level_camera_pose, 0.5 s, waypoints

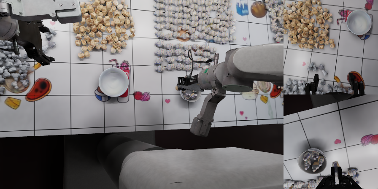R 333 629 108, 0 100 0, -98 0 18, 7. L -70 571 188, 42 90 9, 21 0 -98, 69. Camera 707, 30 95 12, 95 -30 0
R583657277500600500402500518007 L482643297542590509521500402069

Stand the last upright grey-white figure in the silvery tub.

R599657276500600500403500525003 L482643297541591509521500402070
